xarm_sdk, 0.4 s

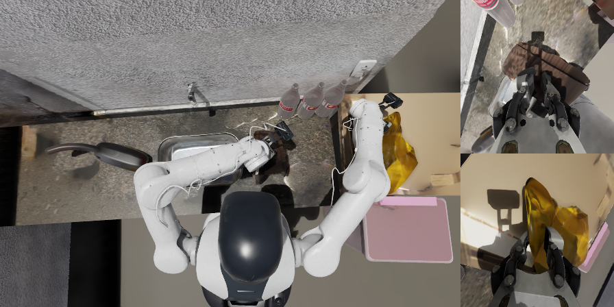R 517 -612 127, 6 -63 -78, -76 -53 38, 30. L 380 -104 261, 26 -36 -90, -82 -57 -1, 9. Camera 154 -5 1357, 18 6 -98, 2 -100 -6
right.set_servo_cartesian([517.4, -612.0, 127.5, 154.2, -30.4, -41.2])
right.set_gripper_position(212)
left.set_servo_cartesian([380.5, -104.3, 261.2, -179.4, -26.1, -55.5])
left.set_gripper_position(65)

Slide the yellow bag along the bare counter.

right.set_servo_cartesian([517.4, -612.1, 127.6, 154.2, -30.4, -41.2])
right.set_gripper_position(0)
left.set_gripper_position(0)
